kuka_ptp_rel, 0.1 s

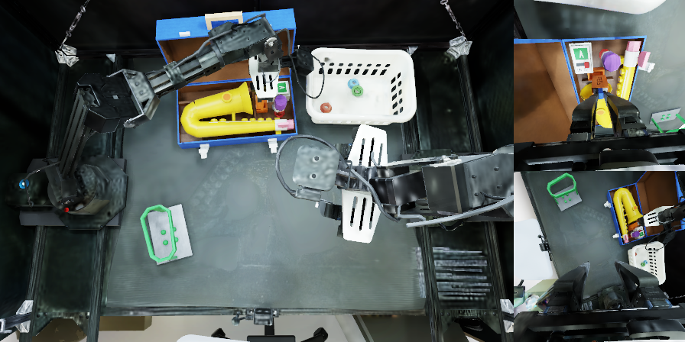R joints 15 -9 -12 -16 90 24, -45 -104 359, 19 38 -91, 97 -20 12, 50. L joints 28 42 -42 -1 92 23, 247 3 113, -3 4 -100, -100 -8 3, 8. Camera -136 -5 860, 22 2 -98, -1 -100 -2

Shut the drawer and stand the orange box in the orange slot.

R: GRIP(50.2)
L: PTP_REL {A1 0.07, A2 0.11, A3 -0.23, A4 0.00, A5 0.09, A6 0.04}
L: GRIP(0.0)
